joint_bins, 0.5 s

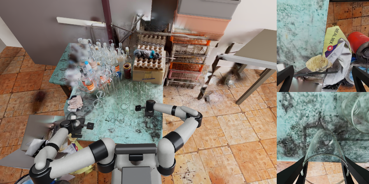R joints -68 43 -77 -114 14 66 -52, 386 -114 130, -2 -1 -100, 99 -12 -2, 51. L joints -68 114 -80 -129 -3 4 -61, 241 384 197, 1 -1 -100, -100 2 -1, 89. Camera -185 5 1291, 56 -3 -83, -4 -100 1

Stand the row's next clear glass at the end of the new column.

134 55 131 151 130 165 134 132 128 128 128 128 128 128 128 252
